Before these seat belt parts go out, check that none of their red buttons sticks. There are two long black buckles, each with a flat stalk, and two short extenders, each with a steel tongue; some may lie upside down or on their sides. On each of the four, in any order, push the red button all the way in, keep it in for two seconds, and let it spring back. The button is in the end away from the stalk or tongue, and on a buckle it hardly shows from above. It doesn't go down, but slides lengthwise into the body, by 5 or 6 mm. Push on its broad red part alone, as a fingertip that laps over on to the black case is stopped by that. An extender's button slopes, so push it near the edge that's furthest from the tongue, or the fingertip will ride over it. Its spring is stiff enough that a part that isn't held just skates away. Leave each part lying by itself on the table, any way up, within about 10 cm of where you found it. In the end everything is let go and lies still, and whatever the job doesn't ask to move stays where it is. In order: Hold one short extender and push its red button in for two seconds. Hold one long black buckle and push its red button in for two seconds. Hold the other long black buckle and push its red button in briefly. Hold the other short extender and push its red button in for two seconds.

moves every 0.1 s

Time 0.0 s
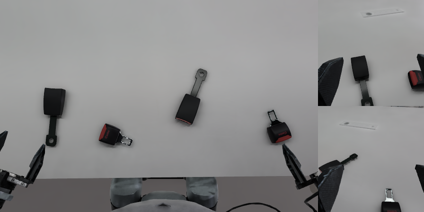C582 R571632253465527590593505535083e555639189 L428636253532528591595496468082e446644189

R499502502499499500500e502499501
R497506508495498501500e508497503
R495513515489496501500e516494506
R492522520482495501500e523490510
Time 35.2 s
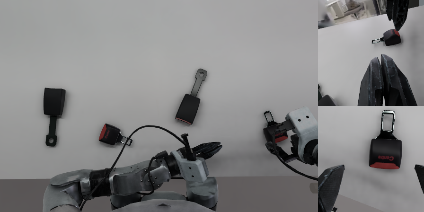C582 R576666252485596523593507535081e582600204 L536657249592513537532529410000e447647224

R504497505
R502498503
hold
hold
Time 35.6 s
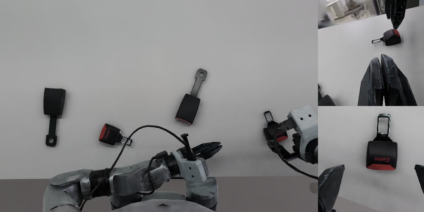C582 R576665253486596525594505535081e582599204 L536657249592513537532529410000e447647224

hold
L497500505500498500500e499500498
L489500517499493498500e497500494
L477501533498487497500e493501487
L463503547498481496500e490500481
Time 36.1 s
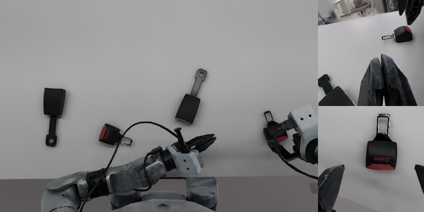C582 R577666253486596525594505535081e582599204 L531658256588512546541527413000e445646221

L449504555499477496500e489499478
L437505555500475497500e487497476
L430505550502476499500e487496476
L430503541503478500500e489495479
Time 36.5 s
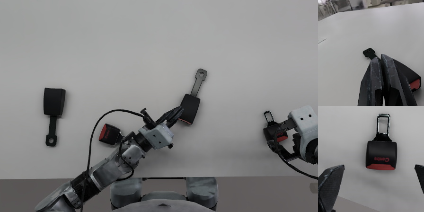C582 R577666253486596525594505535081e582599204 L512661272574511566563524426000e441646214

L439501530503482501500e491495483
L458500519503488501500e494496489
L479499510502494500500e497498495
L492500504
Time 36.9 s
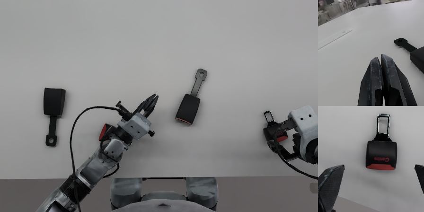C582 R577666253486596525594505535081e582599204 L497661280562509578574527438000e439645209

L497501501
L498501500
L498501500
L498501500
hold
